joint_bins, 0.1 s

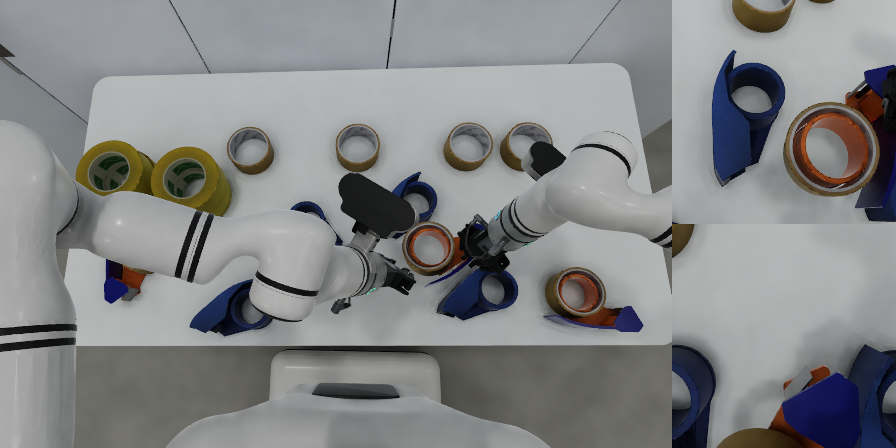R joints 49 77 -130 -90 -100 -81 278, 281 -182 120, -11 11 -99, -74 -67 0, 6. L joints -86 -83 156 110 -67 -51 -78, 253 -49 182, 14 -36 -92, -57 -79 23, 14. Camera 159 17 849, 24 4 -97, 1 -100 -4

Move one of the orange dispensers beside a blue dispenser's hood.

134 136 124 130 125 128 126 0 133 131 132 133 137 130 130 62
